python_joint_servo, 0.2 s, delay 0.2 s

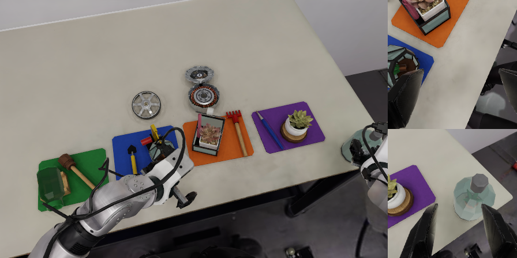R joints 10 -48 -40 -20 74 57 -32, 262 -394 123, 74 -43 -52, -51 -86 -1, 51. L joints -51 55 -34 -28 -72 72 -4, 273 46 105, 32 -54 -78, -88 -47 -4, 82. Camera 68 60 712, 47 -10 -88, -20 -98 0
right.servo_j([0.167, -0.839, -0.693, -0.347, 1.285, 0.988, -0.553])
right.gripper.move(0.051)
left.servo_j([-0.891, 0.965, -0.597, -0.482, -1.251, 1.251, -0.077])
left.gripper.move(0.082)

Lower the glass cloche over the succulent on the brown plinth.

right.servo_j([0.161, -0.841, -0.739, -0.302, 1.235, 0.997, -0.517])
right.gripper.move(0.050)
left.gripper.move(0.083)
